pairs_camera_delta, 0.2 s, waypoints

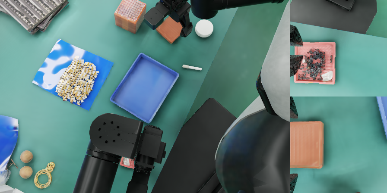R 97 -254 1045, -1 25 97, -71 -68 17, 92. L 9 173 869, 0 26 97, -96 -26 7, 14. Camera 956, 0 -25 -97

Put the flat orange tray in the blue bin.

R: position x=+0 y=+3 z=+3 rotation rx=-0.3 ry=+0.3 rz=-0.1 grip=-40 | L: position x=+0 y=+0 z=+0 rotation rx=+0.1 ry=+0.1 rz=+0.0 grip=-1
